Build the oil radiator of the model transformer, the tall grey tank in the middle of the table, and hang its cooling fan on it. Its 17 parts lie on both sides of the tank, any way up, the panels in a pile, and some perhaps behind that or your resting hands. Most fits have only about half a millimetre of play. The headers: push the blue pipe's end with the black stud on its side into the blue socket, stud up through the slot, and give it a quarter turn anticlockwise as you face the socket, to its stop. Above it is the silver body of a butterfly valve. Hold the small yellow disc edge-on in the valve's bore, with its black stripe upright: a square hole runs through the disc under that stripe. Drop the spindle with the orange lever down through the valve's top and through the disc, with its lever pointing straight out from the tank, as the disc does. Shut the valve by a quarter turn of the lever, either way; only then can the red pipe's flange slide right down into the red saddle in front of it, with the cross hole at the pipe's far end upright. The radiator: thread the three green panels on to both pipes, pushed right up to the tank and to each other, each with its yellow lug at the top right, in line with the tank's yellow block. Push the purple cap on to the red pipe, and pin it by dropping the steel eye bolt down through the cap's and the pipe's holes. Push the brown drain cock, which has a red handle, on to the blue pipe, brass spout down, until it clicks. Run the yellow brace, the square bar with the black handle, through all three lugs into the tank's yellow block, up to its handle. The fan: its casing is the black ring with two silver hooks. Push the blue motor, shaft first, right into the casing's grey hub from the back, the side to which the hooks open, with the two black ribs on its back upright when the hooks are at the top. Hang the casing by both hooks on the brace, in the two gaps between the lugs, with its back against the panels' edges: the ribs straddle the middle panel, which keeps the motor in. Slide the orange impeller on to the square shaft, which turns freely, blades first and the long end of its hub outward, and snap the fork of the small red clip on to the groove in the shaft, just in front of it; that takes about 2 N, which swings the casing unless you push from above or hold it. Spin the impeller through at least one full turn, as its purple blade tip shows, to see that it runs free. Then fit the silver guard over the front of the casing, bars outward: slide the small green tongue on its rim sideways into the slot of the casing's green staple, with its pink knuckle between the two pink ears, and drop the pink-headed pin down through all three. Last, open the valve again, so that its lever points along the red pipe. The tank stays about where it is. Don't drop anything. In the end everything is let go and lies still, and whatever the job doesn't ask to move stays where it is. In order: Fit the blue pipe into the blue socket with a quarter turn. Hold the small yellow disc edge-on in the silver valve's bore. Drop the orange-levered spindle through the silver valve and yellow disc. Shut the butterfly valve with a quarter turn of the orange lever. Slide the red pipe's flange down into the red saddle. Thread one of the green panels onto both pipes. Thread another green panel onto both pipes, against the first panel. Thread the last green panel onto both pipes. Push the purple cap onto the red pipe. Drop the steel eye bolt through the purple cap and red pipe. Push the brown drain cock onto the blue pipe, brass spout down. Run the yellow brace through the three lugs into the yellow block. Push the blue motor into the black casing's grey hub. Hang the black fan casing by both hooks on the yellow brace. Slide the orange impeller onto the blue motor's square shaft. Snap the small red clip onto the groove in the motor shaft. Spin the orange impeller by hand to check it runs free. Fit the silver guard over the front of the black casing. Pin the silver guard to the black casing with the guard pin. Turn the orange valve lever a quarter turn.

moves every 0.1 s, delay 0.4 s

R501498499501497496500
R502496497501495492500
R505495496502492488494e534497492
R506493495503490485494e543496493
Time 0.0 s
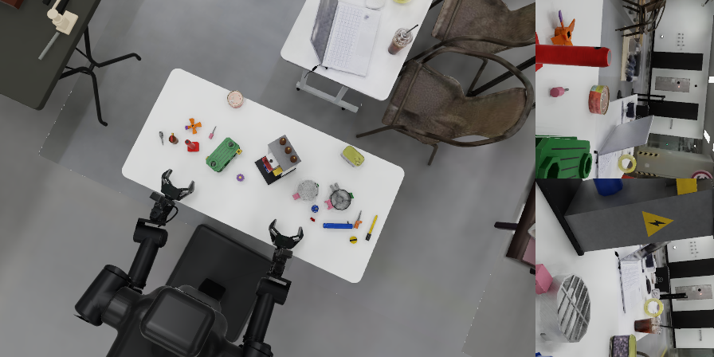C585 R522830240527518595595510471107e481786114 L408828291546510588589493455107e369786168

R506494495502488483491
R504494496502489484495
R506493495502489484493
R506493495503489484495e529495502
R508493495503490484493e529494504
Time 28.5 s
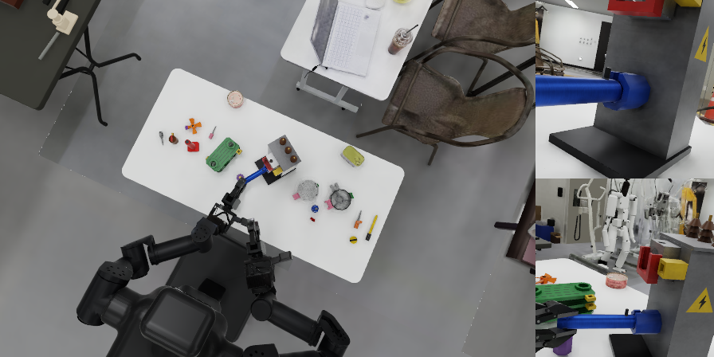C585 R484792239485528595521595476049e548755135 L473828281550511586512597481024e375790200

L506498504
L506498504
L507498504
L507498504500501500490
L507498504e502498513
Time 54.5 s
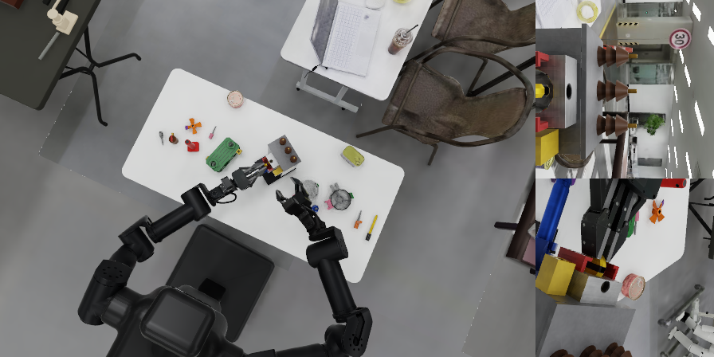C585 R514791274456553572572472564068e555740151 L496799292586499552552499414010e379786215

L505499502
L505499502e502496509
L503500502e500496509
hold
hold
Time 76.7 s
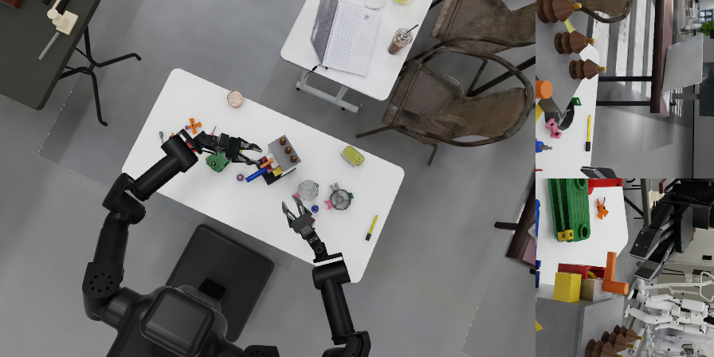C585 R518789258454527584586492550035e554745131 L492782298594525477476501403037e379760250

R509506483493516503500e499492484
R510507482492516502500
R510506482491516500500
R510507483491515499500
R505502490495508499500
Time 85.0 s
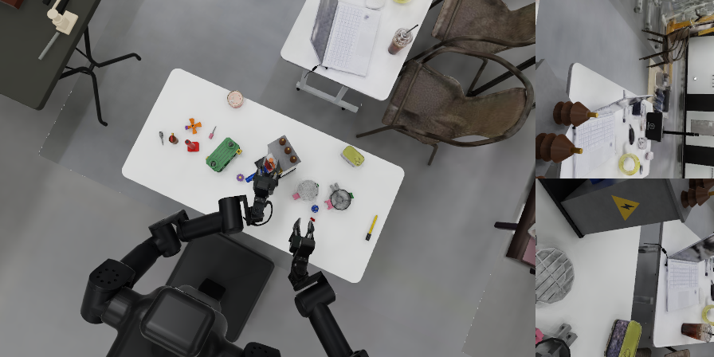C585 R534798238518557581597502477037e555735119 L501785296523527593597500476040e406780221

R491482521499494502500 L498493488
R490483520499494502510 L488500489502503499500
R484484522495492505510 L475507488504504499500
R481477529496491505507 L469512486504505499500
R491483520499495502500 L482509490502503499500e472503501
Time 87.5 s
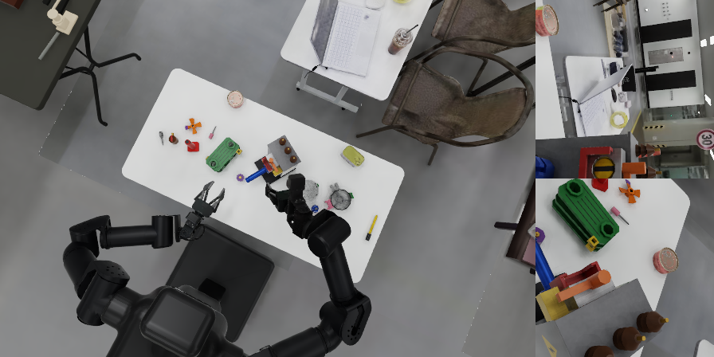C585 R507773273468574559595527518069e551737167 L449800273554510584583511445044e338768218

L477512496499505506500
L472513496498508506500
L465516497498508508500
L477512498499505506500
L478512500498505506500
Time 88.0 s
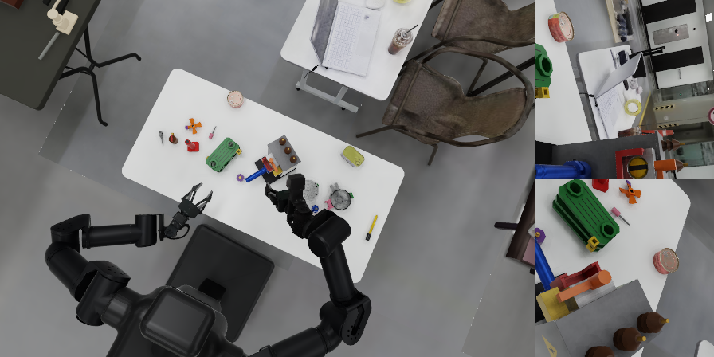C585 R507773273468574559595527518069e551737167 L437805271561514578576518437044e328757219

L472514501496508507500
L467517503496508509500
L471517511494508510500
L474517518493509510500
L478511521495507508500
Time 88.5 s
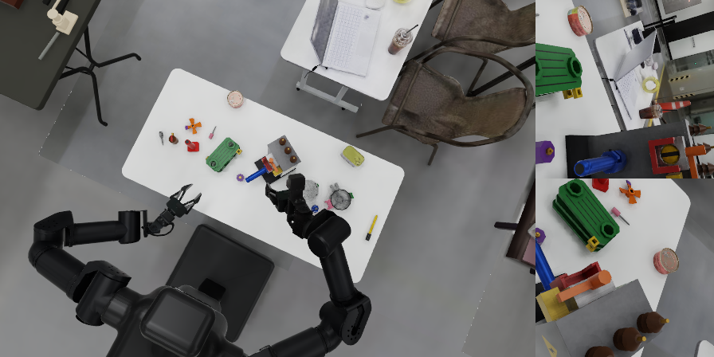C585 R507773273468574559595527518069e551737167 L424811270568524569565523428044e322745222

L485509527495505506500
L489510531493506506500
L489509536494506506500
L494503525498503504500
L498502525497502503500
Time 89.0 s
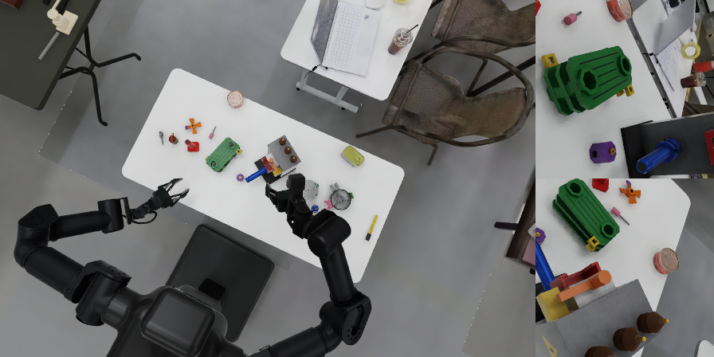C585 R507773273468574559595527518069e551737167 L411820276572543554550522416044e320733226

L500507529493504504500
L498505540494504504500
L501500528497502502500
L501501528497502502500
L501506530494504503500e513523504
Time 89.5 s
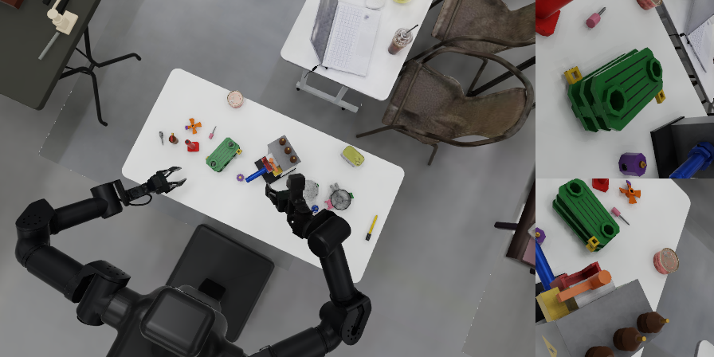C585 R507773273468574559595527518069e551737167 L407825289572556542540516410044e321734228

L500503536495503503500e516525506
L502500528497501501500
L502501523497501501500
L501502519497502501500
L501500518498501501500
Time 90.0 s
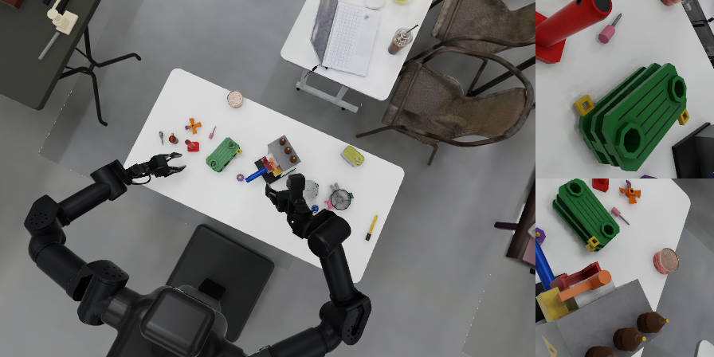C585 R507773273468574559595527518069e551737167 L406829303570565530533508406044e326742231

L501501514498501501500
L502501510498501501500
L502501507
L502501506499501501500
L501502506
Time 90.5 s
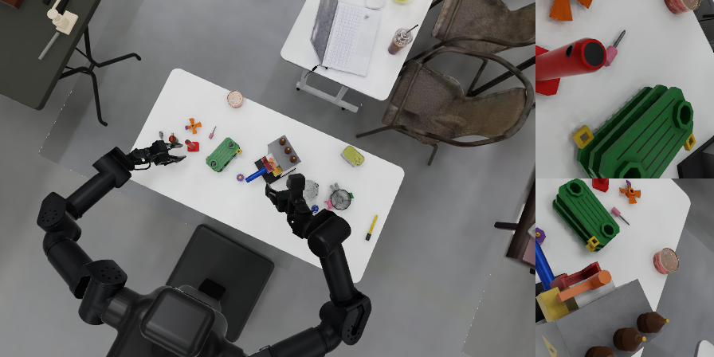C585 R507773273468574559595527518069e551737167 L405831312569568524530504405044e332748234

L501502508499501501500
L501502507
L501501504
hold
hold
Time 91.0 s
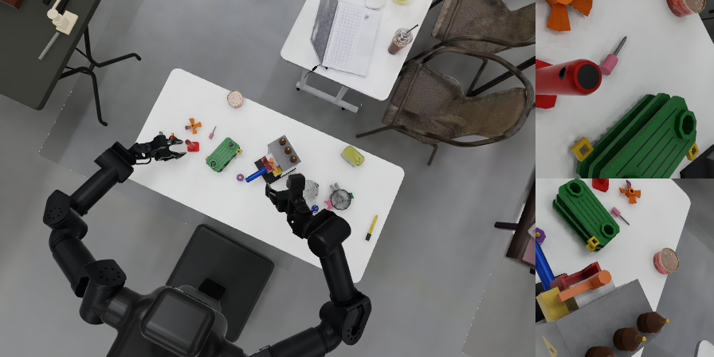C585 R507773273468574559595527518069e551737167 L405831317568570521528502404044e336750236

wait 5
L504503501499500500500
L508507503
L512510505
L511510504
L508506503499499499500
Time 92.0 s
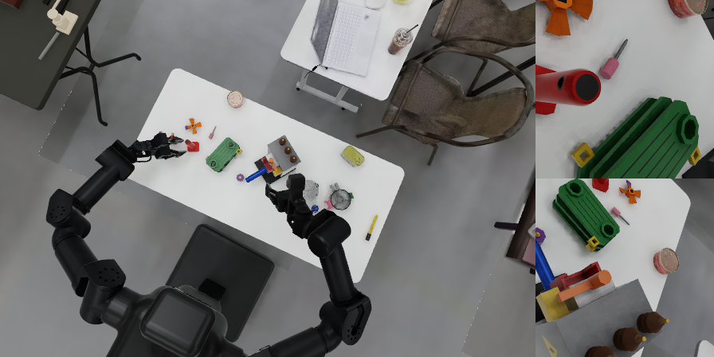C585 R507773273468574559595527518069e551737167 L405832318568571520528501404044e338752238

L507505503
L506505503
L507505502
L505504502
L505504502
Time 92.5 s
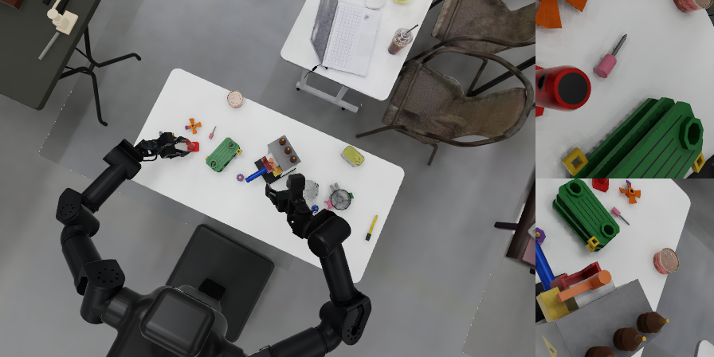C585 R507773273468574559595527518069e551737167 L410836319568571520528500404044e343755239

L505504502
L505503502
L503501501501500500468
L501500501501500500468
L500500500500500500478
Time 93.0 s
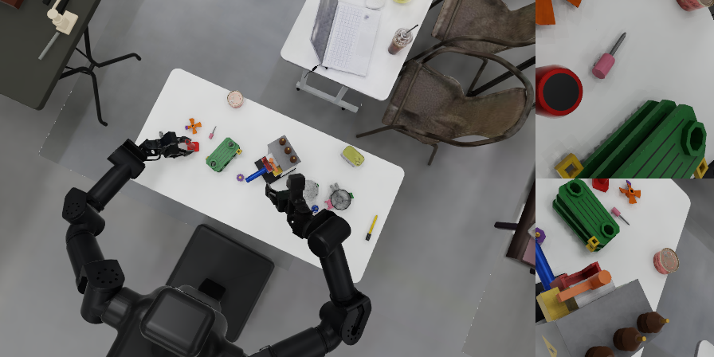C585 R507773273468574559595527518069e551737167 L412839320568571520529499404044e346757240

L500500500500500500490
L500500500500500500490
L500500500500500500490
hold
hold
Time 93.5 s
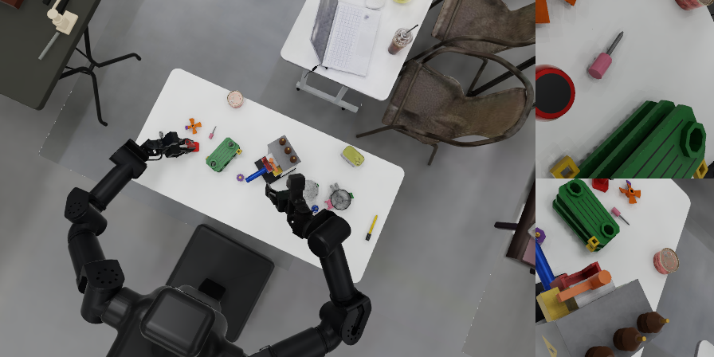C585 R507773273468574559595527518069e551737167 L413840321568570520529500404024e347758240

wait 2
L500491500
L500483500
L505470499504504501490
L510463498509508502490
L516466495512512502490
L518473493513513503490
L520476492514513503490
L520475493514514503490
L519476493513514503490
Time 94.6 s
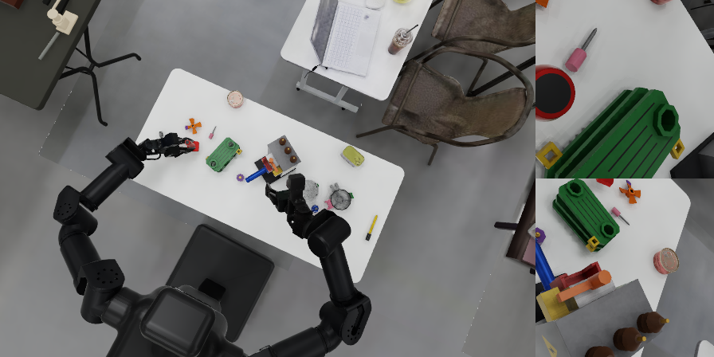C585 R507773273468574559595527518069e551737167 L416829319568571520521508402024e342753240

L520476493513513503490
L520477492514513503490
L521477492514514503490
L520478492514514503490
L520478493514514503490
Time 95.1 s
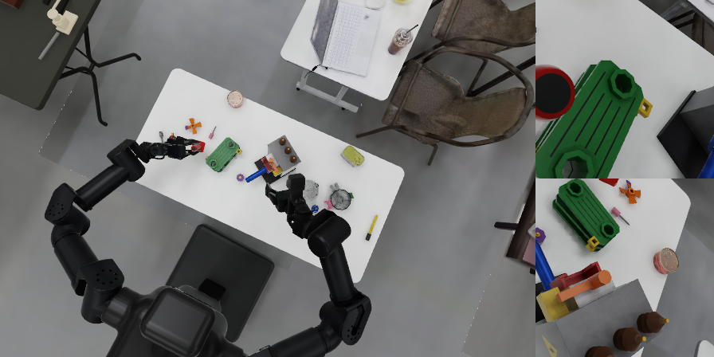C585 R507773273468574559595527518069e551737167 L425818315568571520496531405024e338748240

L520479493513513503490
L520480492513513503490
L521481492514514503490
L521482492514514503490
L521482492513514502490
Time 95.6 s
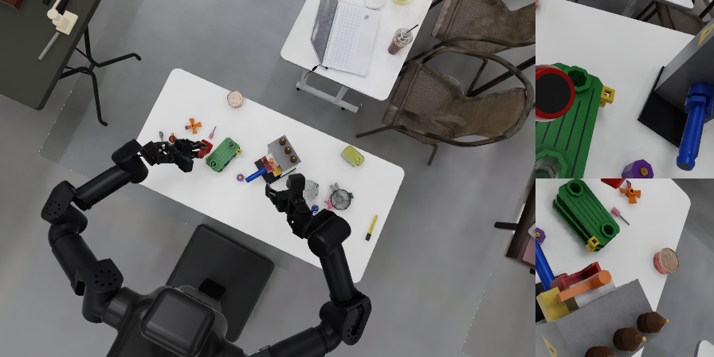C585 R507773273468574559595527518069e551737167 L435809311568570521471552420024e338745242

L521483491513514502490e506504503
L521484492513513503490e507504503
L522484491513513502490
L522484492514514502490
L521485492513514503490
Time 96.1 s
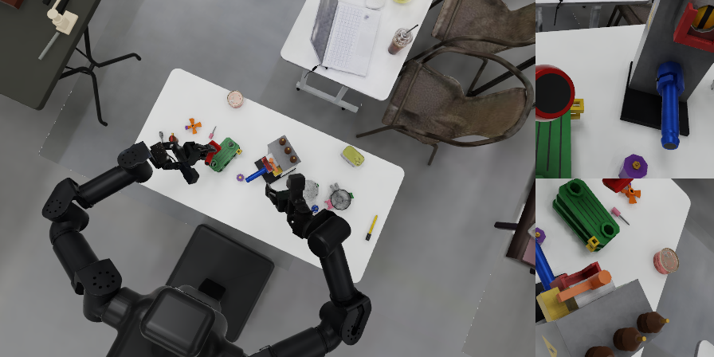C585 R507773273468574559595527518069e551737167 L444802307569570521451565442024e340744244

L521485491513513503490
L522485492514513503490
L522486491513514503490
L522486491513514502490
L520487493514513502490
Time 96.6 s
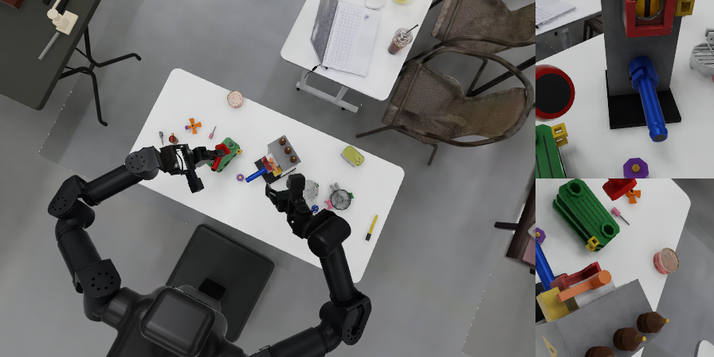C585 R507773273468574559595527518069e551737167 L454796302569569521435572476024e344745247

L520489493514513503490
L521489491513514503490
L522489491513514503490
L521490493513513503490
L521491492513513502490
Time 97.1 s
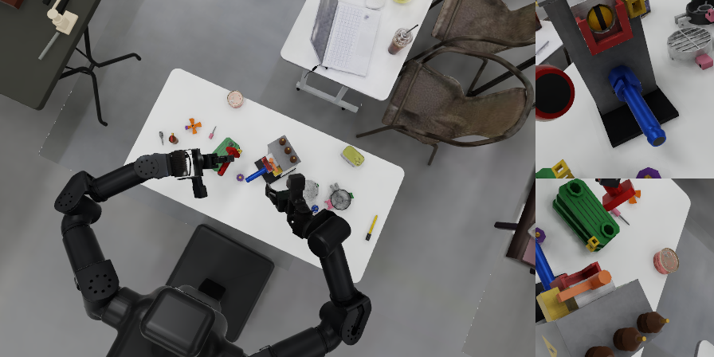C585 R507773273468574559595527518069e551737167 L464791298569569521428569511024e350745250

L521492493514514502490
L521493492513514503490
L521493492513513503490
L521494492514513503490e518500506
L521495491513514503490e519500505
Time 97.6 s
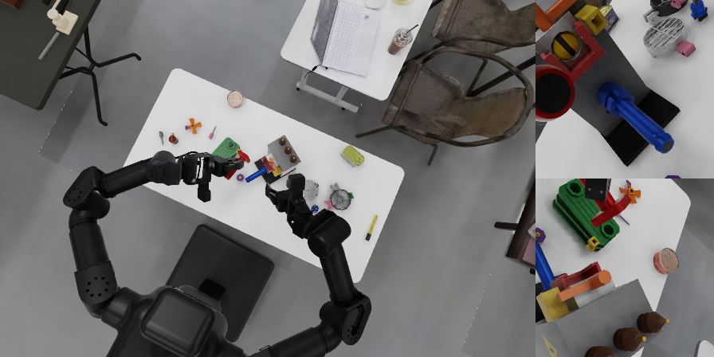C585 R507773273468574559595527518069e551737167 L474788293570568520431557544024e357744254

L522494491512514502490
L520495496511510502490
L517498498508507502490
L514499499505506501490
L511498500504505500490
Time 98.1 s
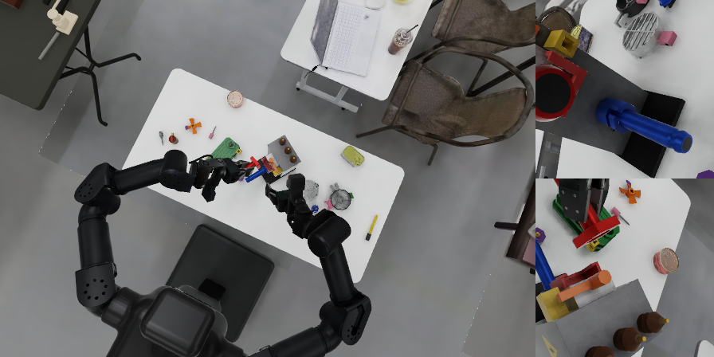C585 R507773273468574559595527518069e551737167 L483787288570569519442539572024e366743258

L507498501503502500490
L506499502
L506500503
L507500504
L507501504
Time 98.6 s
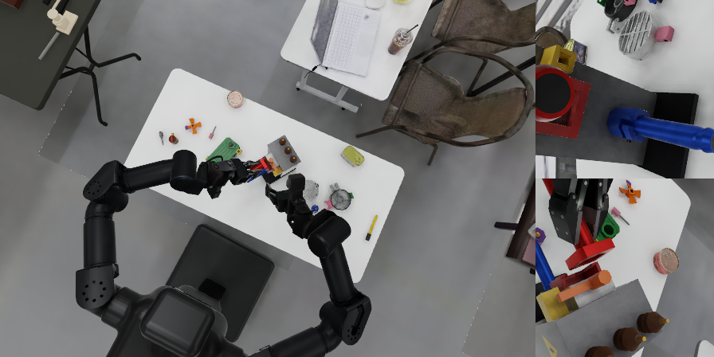C585 R507773273468574559595527518069e551737167 L490788287571568519450528582024e373742260

L506500503
L504499502
L503497501
L502497501
L501497501
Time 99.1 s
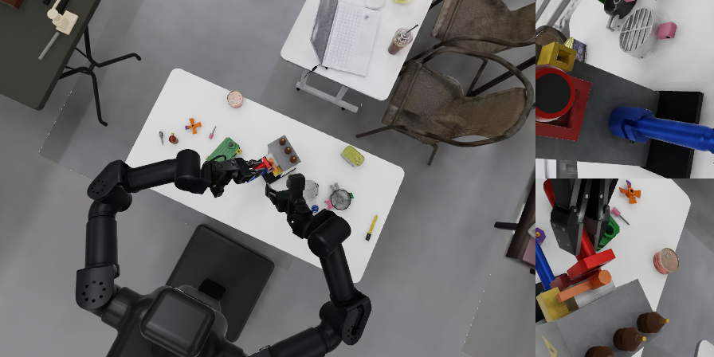C585 R507773273468574559595527518069e551737167 L492789289570568520450527582024e376742260

L501497501
L501497501
L501497501
L501498501
hold
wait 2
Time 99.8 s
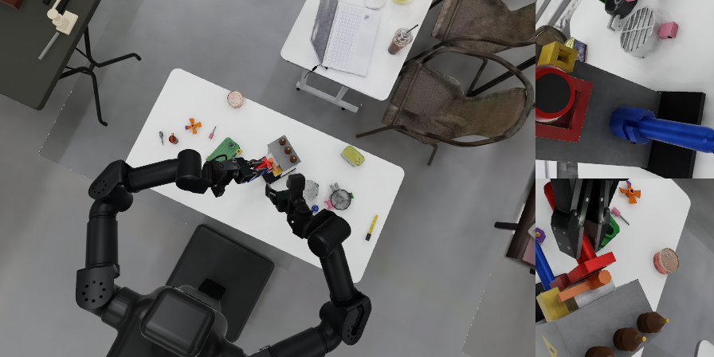C585 R507773273468574559595527518069e551737167 L493789289570568520450527582024e376742260

L501500501
L502500502
L501501502
L501503501
L501503501
L500504501
L500500500
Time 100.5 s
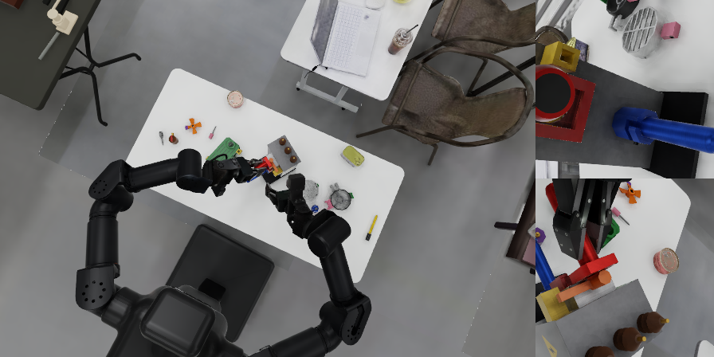C585 R507773273468574559595527518069e551737167 L493789289571568520450528582024e377742260

L500500500
hold
hold
hold
hold
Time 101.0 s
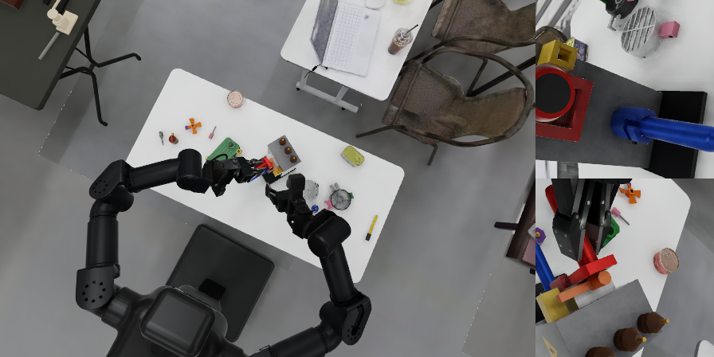C585 R507773273468574559595527518069e551737167 L494789290571568520451527582024e377742260

L500501500
L500502500
L500503500
L500503500
L500504500
L500504500
L500504500
L500505500
L500506500
L500508500
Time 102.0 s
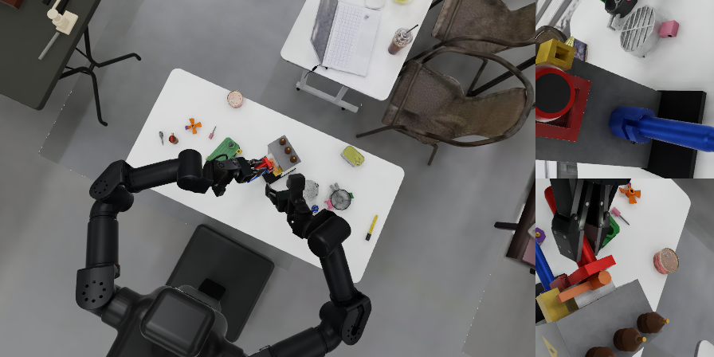C585 R507773273468574559595527518069e551737167 L494790289571568520450528582024e377743260

L500509500
L500509500
L500509500
L500509500
L500508500
